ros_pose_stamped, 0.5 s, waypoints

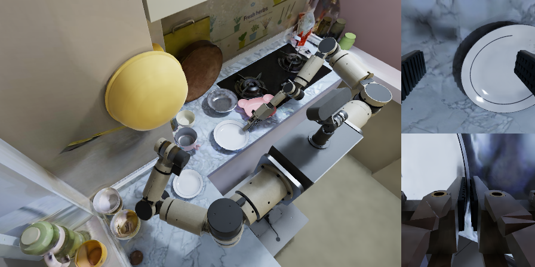R 337 -58 30, 15 63 -76, -13 -75 -65, 4. L 325 450 77, -1 1 -100, 1 -100 -1, 75. Camera -67 571 1070, 43 -33 -84, -61 -79 0
right_pose: {position: {x: 0.3367, y: -0.0580, z: 0.0297}, orientation: {x: -0.934, y: 0.086, z: -0.047, w: 0.344}}
right_gripper: {position: 0.0040}
left_pose: {position: {x: 0.3250, y: 0.4495, z: 0.0772}, orientation: {x: -1.000, y: -0.007, z: 0.003, w: 0.004}}
left_gripper: {position: 0.0754}

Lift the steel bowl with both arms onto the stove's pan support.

right_pose: {position: {x: 0.3371, y: -0.0580, z: 0.0298}, orientation: {x: -0.934, y: 0.087, z: -0.047, w: 0.344}}
right_gripper: {position: 0.0208}
